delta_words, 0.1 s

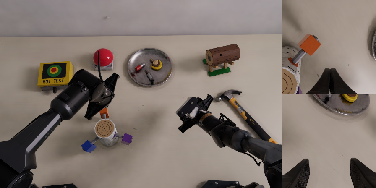R 167 795 324, -32 67 67, 67 -34 66, 51. L -118 699 308, 7 97 24, 54 -24 81, 0. Camera 876, 0 90 43, 100 0 0

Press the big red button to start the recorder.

R right 30 down 6 away 11 tipnear 3 cw 4 tipright 4 open 1 L up 4 away 32 tipaway 3 cw 4 tipleft 2
